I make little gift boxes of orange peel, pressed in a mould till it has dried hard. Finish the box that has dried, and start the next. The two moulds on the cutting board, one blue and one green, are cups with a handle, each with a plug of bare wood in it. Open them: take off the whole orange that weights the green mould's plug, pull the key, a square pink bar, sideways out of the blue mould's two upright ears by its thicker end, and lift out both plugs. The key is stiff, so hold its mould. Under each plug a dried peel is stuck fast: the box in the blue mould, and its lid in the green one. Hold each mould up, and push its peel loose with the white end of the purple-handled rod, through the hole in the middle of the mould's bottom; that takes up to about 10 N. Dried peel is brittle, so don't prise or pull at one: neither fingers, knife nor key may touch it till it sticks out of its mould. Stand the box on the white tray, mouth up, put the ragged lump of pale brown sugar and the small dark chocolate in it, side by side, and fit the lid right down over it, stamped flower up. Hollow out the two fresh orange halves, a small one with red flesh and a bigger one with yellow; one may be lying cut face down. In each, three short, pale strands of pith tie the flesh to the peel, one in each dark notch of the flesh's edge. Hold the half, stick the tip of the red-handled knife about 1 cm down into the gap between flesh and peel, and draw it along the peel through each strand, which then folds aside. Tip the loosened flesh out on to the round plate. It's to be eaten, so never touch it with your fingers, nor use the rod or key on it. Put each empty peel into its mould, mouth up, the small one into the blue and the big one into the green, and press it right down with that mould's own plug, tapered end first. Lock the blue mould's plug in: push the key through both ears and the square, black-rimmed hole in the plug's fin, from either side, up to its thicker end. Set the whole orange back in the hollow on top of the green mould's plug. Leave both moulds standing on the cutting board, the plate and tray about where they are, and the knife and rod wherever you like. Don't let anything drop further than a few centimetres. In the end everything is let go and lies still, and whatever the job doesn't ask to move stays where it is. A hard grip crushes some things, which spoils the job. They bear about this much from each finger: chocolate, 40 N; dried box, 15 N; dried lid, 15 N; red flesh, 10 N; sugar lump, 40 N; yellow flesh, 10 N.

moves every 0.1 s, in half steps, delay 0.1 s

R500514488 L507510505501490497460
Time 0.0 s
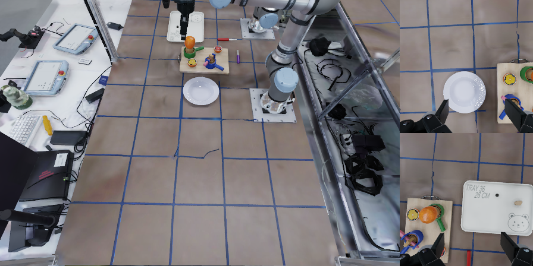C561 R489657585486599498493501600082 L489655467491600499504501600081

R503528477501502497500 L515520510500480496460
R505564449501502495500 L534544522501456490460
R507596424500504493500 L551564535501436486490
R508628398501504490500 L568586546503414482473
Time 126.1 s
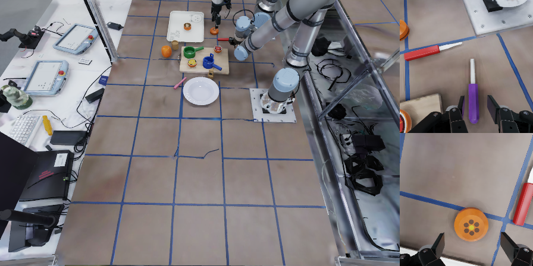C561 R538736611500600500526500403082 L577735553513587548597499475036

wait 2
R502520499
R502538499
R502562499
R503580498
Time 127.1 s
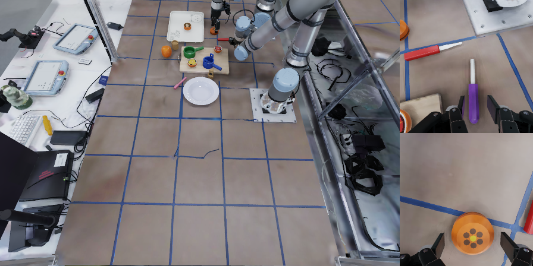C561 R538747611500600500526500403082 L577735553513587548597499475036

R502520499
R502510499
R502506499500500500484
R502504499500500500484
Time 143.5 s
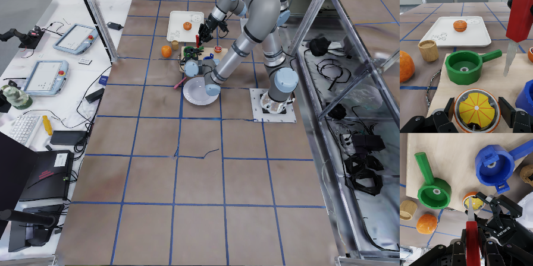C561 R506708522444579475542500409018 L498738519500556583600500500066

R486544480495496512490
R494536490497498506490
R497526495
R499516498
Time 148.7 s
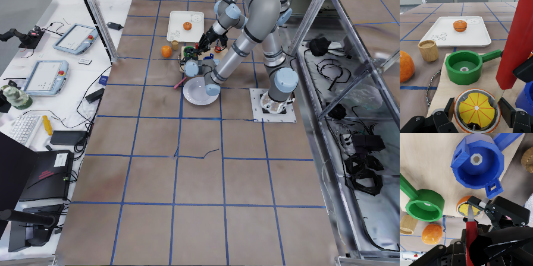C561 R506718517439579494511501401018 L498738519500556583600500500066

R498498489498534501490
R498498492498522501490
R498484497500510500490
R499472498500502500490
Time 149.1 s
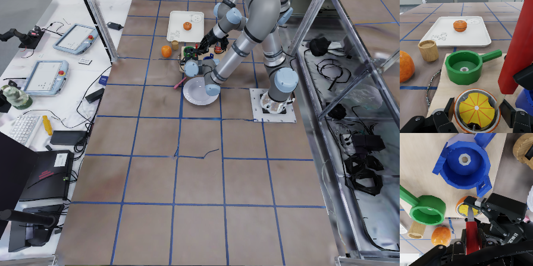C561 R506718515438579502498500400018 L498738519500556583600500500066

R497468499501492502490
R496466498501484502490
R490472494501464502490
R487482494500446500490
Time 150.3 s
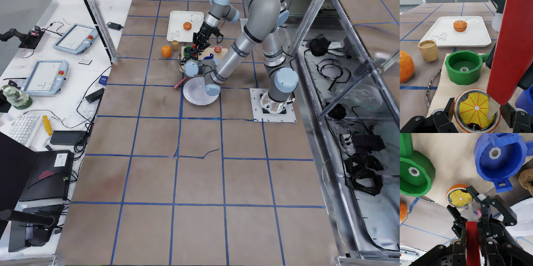C561 R501715512460580456574500433018 L498738519500556583600500500066

R478492490497390502490
R478492490497396502490
R482494492497416502490
R485494495498434501490
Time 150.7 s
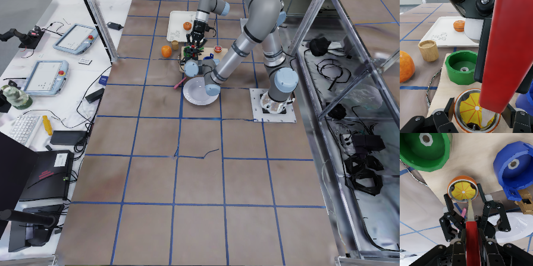C561 R499715510484580442596500473018 L498738519500556583600500500066

R489494497498456501490
R493494500498474501490
R494496501498486501490
R496496500498494501490
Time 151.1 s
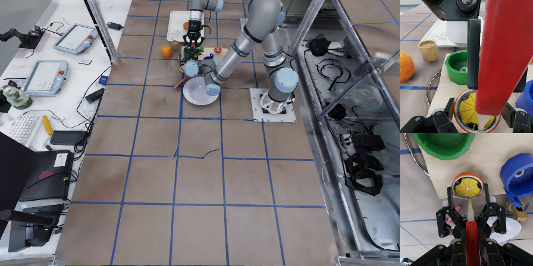C561 R499715510494579439600500491018 L498738519500556583600500500066

R496496500
R496496500
R496496500
R496498500
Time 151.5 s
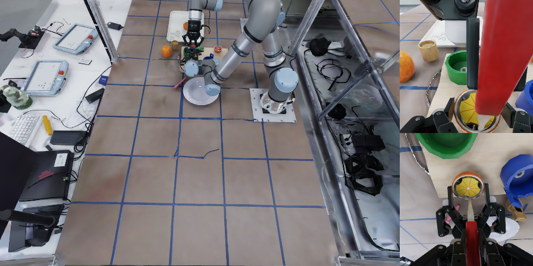C561 R498714510495579439600500492018 L498738519500556583600500500066

R496498500
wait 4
R500502500
R500504500
R500506500
R501508502
R501508502
R501510502
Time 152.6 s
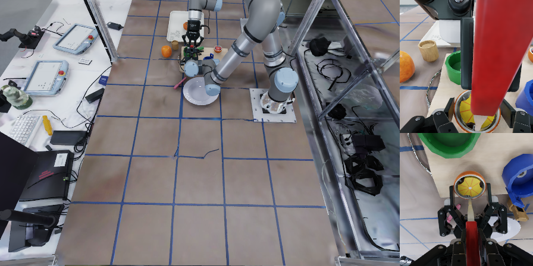C561 R498715510494579439600501492018 L498738519500556583600500500066

R501510502
R501508502
R500508500
R500508500
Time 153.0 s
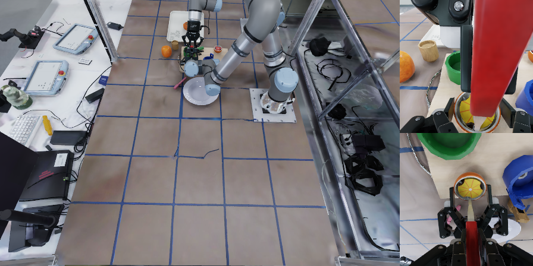C561 R498716510494579439600501492018 L498738519500556583600500500066

R500510500
R503510501
R503510501
R503510501
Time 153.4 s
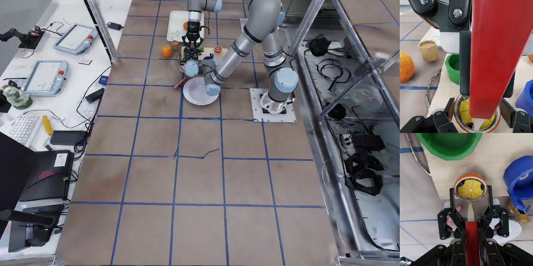C561 R498717510494579439600501492018 L498738519500556583600500500066

R501506502
R501504502
hold
hold
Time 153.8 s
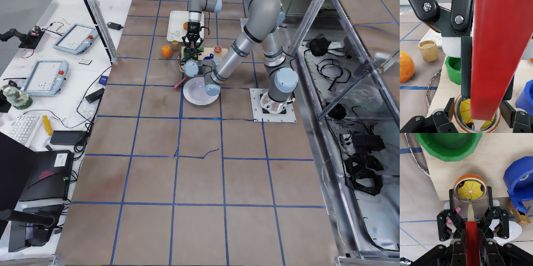C561 R498717510495579439600501492018 L498738519500556583600500500066

R498502501501512502490
R496502500501524502490
R492502502501536502490
R491500501500544500490
R491498501500542500490
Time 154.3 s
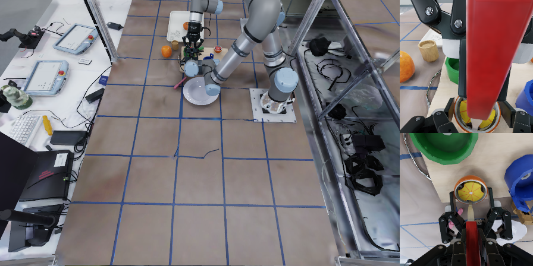C561 R497718510488579440598501481018 L498738519500556583600500500066

R494496501498536501490
R492496502498542501490
R490494503498548501490
R490494503498548501490
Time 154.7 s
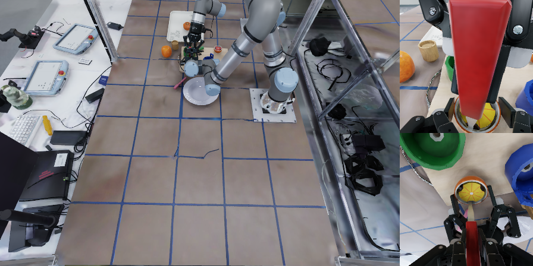C561 R496718511478579443594501465018 L498738519500556583600500500066

R490494503498546501490
R495494503500532500490
R498496501500522500490
R500484500500508500490
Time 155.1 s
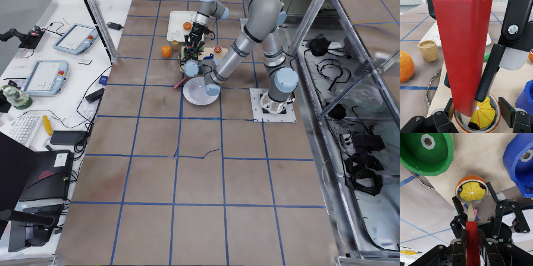C561 R494718511468579448586501449018 L498738519500556583600500500066

R502472499
R502468499500490500490
R502468499500484500490
R499476503500464500490
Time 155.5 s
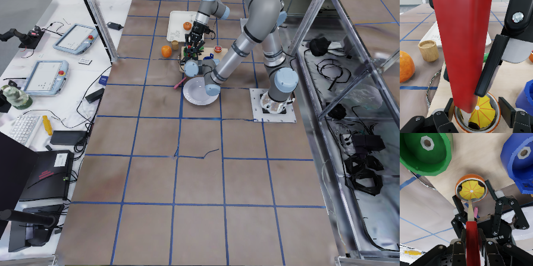C561 R495716511469579448586501450018 L498738519500556583600500500066

R497484506500446500490
R495488512500424500490
R493492516500406500490
R492494518498394501490
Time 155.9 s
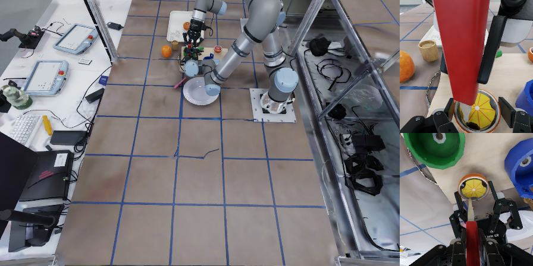C561 R494714512483580442596501472018 L498738519500556583600500500066

R493496520497388499490
R492498523497384499490
R492496523497384499490
R493496525499384498490
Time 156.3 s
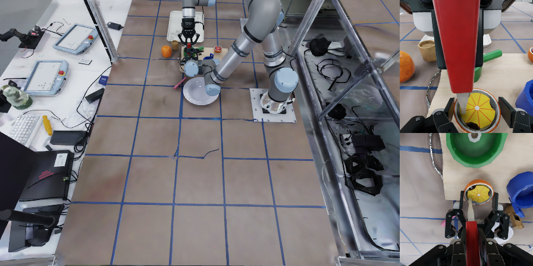C561 R493714515511580441598501519018 L498738519500556583600500500066

R493496525499382498490
R495496524499388498490
R495498524499394498490
R498498517499414498490
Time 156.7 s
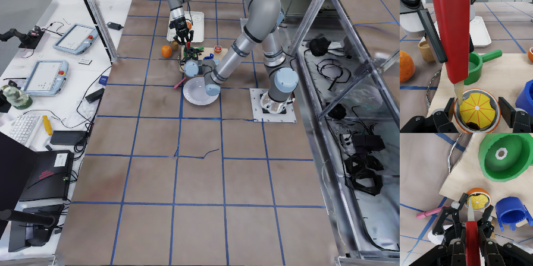C561 R492714518537580453578500562018 L498738519500556583600500500066

R499498514499432498490
R501498509499456498490
R500498504499474498490
R501498502500486500490
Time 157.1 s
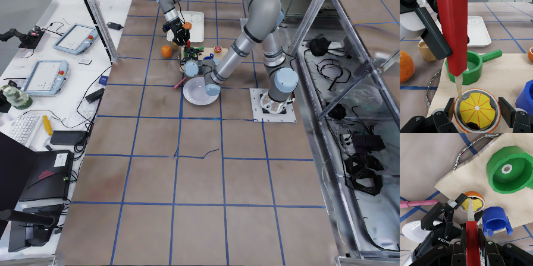C561 R491714520549580464559500581018 L498738519500556583600500500066

R500500500500492500490
R502500499
hold
hold
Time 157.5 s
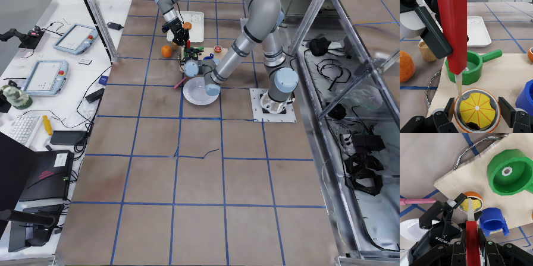C561 R491714520550580465557500582018 L498738519500556583600500500066

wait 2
R502502499
hold
R500504500
R498506501
R498508501
R498510501
R499510503
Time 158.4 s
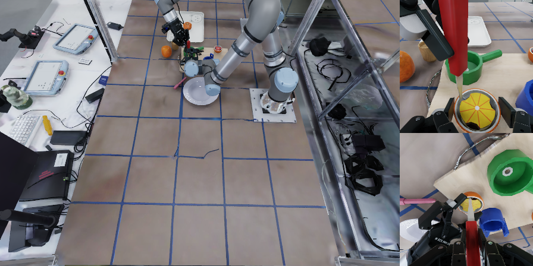C561 R491715520550580466556500583018 L498738519500556583600500500066

R501508502
R501508502
R501508502
R499508503
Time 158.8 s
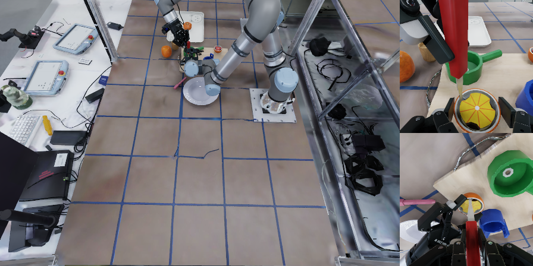C561 R492716520550580466556500583018 L498738519500556583600500500066

R498510501
R498510501
R498508501
R501506502
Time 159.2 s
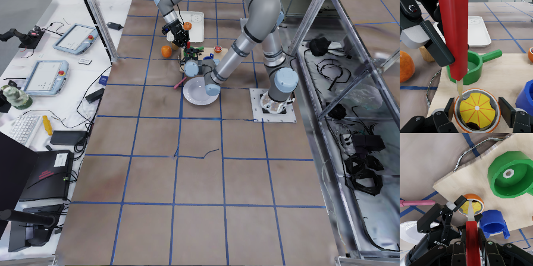C561 R491717520550580466556500583018 L498738519500556583600500500066

R501504502
hold
hold
R502502503500514500490
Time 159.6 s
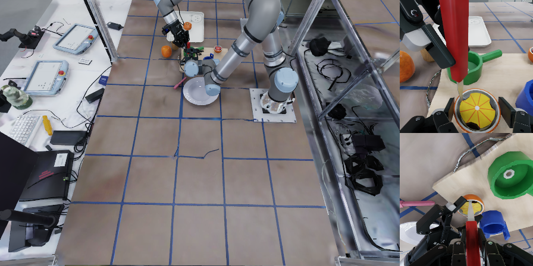C561 R492717520550580466556500583018 L498738519500556583600500500066

R504502507500526500490
R508498509501538502490
R509496511499546503490
R509496511499544503490
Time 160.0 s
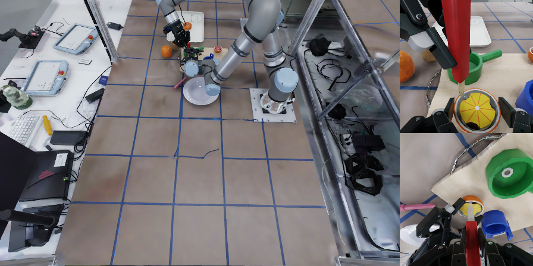C561 R492718520546580461565500576018 L498738519500556583600500500066

R508496509498538501490
R510496510500542500490
R510496510500546500490
R512496509500548500490
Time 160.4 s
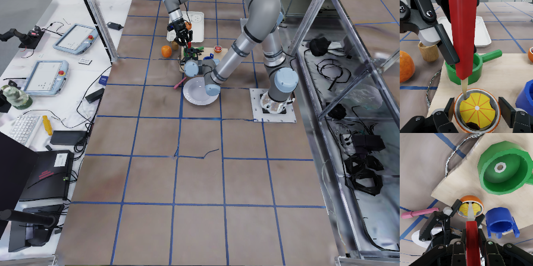C561 R493718522538580453577500563018 L498738519500556583600500500066

R512496509500546500490
R508496507498534501490
R505496504498522501490
R501480502498510501490
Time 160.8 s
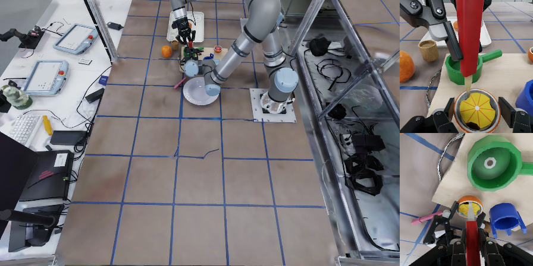C561 R495718522529580447587501549018 L498738519500556583600500500066

R500464500500502500490
R498450504
R496440505
R493428516501500502490
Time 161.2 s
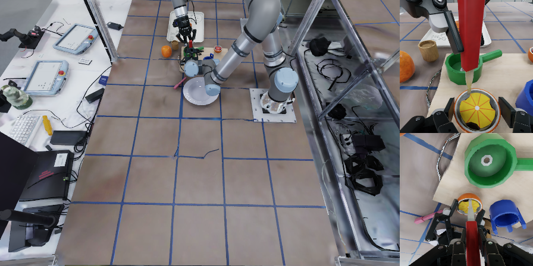C561 R495714523529580447588500548018 L498738519500556583600500500066

R490418527501504502490
R489422529501506502490
R492430530498508501490
R494448522
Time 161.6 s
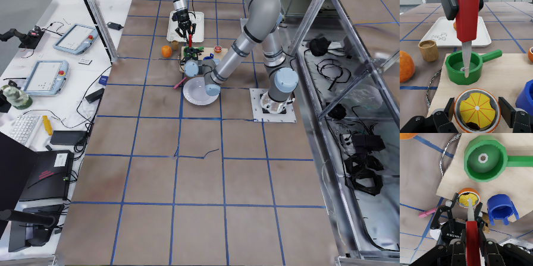C561 R494706526528580447588500547018 L498738519500556583600500500066

R496466514
R497478506
R498486504
R498492501
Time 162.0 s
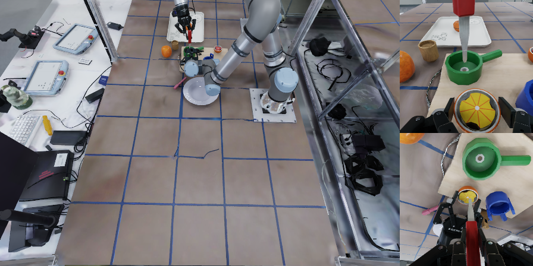C561 R494702527527580446589501545018 L498738519500556583600500500066

R498494501
R498494501
R498494501
R500494500
R500494500
R499494498
R499494498
R500496500
R500496500
R500496500
R500496500
R500496500
R499496498
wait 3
L500482500
L500466500
L502452487496506500490
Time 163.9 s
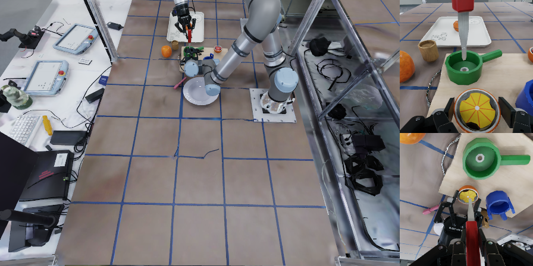C561 R493701527527579445589501545018 L498738519500556583600500500066

L505444476491510501490
L510450453483520503490
L515458434476528502490
L523464396465544507490
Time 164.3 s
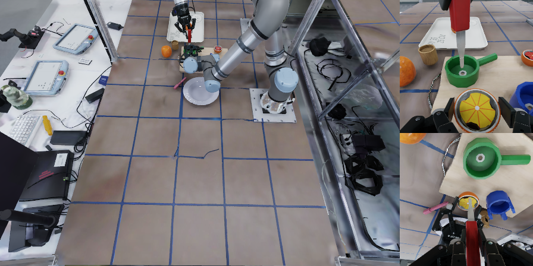C561 R493701527526580445589501545018 L499732516504559580600500495066

L531468362452558509490
L538472327442574515490
L546476300434584522490
L549486282432592530490
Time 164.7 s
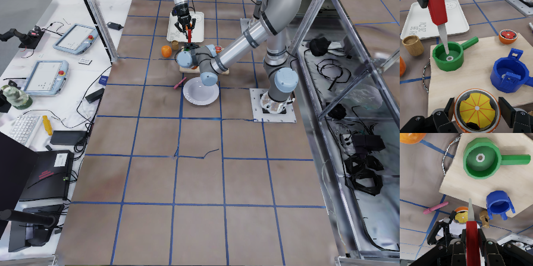C561 R493701527526580445589501545018 L503729499519575563595501470066

L550498272431596536490
L545512279436592542490
L541522291442586543490
L534526320451574543490
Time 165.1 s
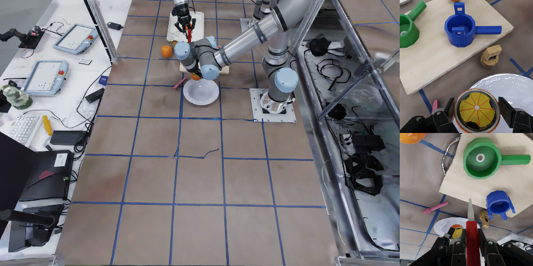C561 R493701527526580445589501545018 L509730472524592530576502436066

L528528345459564540490
L521528377460552546490
L515530399458542555490
L509530428453528567490
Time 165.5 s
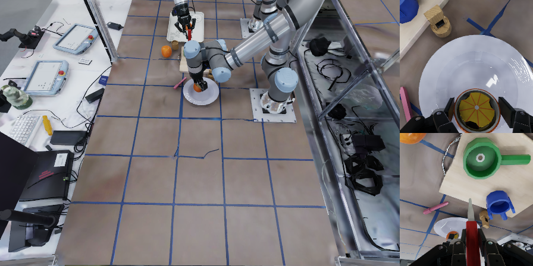C561 R493701527526580445589501545018 L512734454511599508557501418066

L504530451450518578490
L499528470446510589490
L497524483445506592490
L499514491455502577490
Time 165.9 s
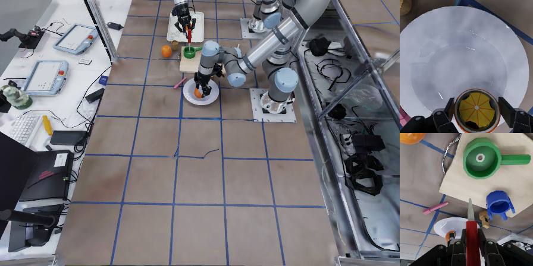C561 R493701527527579445589501545018 L511738448479597488550500413066

L500508496453500583490
L499504498454500580490
L503498501461500571490
L504496500458500575490
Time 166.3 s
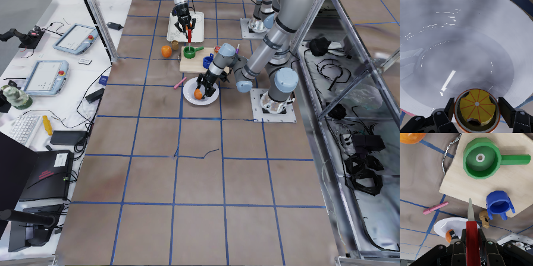C561 R493701527527579445589501545018 L510740448451582471550500413066

L504494500456500579490
L506496499459498572490
L507496500464498565490
L509498499473498548490
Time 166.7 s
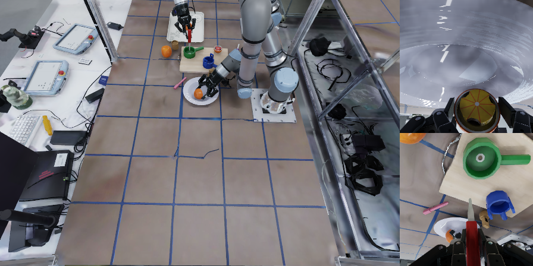C561 R493701527527579445589501545018 L510739447431560460550499413066

L510498501482500533490
L509500499490500519490
L505500501496500509490
hold
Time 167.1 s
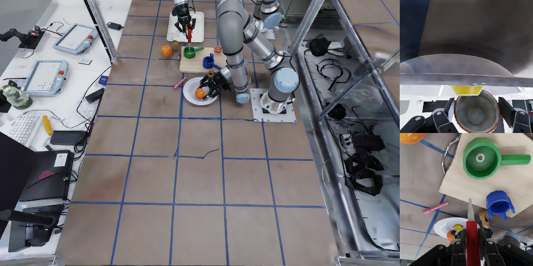C561 R493701527527579445589501545018 L511739447423547456550500413066

hold
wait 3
R511500515 L500482500
R523500528 L500464500
R548500558 L499444503501500497490
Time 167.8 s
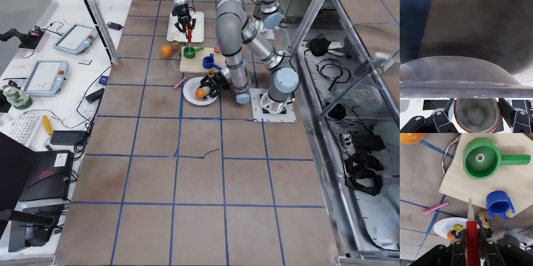C561 R494702528527579445589501545018 L511738448423546456550500413066

R570496584 L499430505
R581496596 L493440520506500487490
R586496600 L491452533511500480490
R573496585 L483470558519502466490
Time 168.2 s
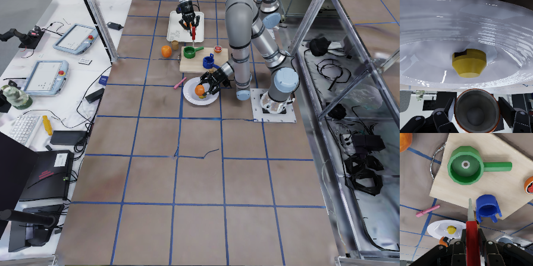C561 R502702538527579445589501545018 L510731449425549456550500414066

R553498559 L486482555519502468490
R541498546 L479490575525502455490
R526498529 L471494593532502447490
R516498519 L476494590530502448490
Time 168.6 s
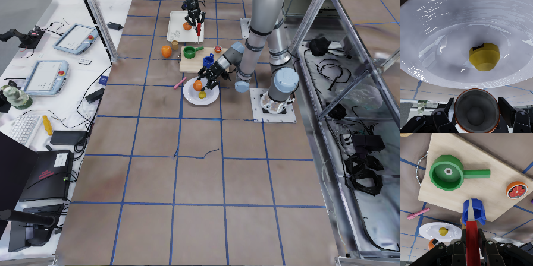C561 R508702545527579445589501545018 L507730457433564462549500413066

R509498511 L470494612536502435490
R506498506 L480492593529500446490
R502498503 L472490616537500432490
L467488637544500421490
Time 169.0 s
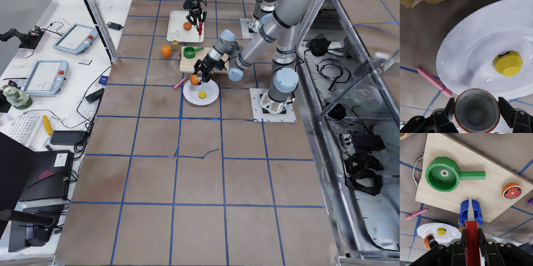C561 R510701547527579445589501545018 L503730469451583472549500413066

L457486661552502407490
L454482679556502398490
R498498497 L453480689559502391490
R498498497 L452478697561502386490
